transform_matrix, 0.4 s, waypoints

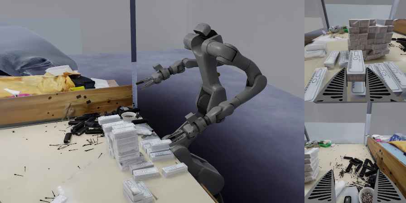R 354 -261 297, 93 -1 -36, -1 -100 0, 119. L 344 286 109, 90 -5 -42, -5 -100 1, 54. Camera 960 1689 921, -32 -88 -34, -94 34 0
right matrix: 0.363 -0.011 0.932 0.354 -0.001 -1.000 -0.011 -0.261 0.932 0.003 -0.363 0.297; gripper: 0.119
left matrix: 0.423 -0.054 0.905 0.344 -0.016 -0.999 -0.052 0.286 0.906 0.008 -0.423 0.109; gripper: 0.054

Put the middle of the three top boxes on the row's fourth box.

left matrix: 0.424 -0.052 0.904 0.344 -0.015 -0.999 -0.051 0.286 0.906 0.008 -0.424 0.071; gripper: 0.049
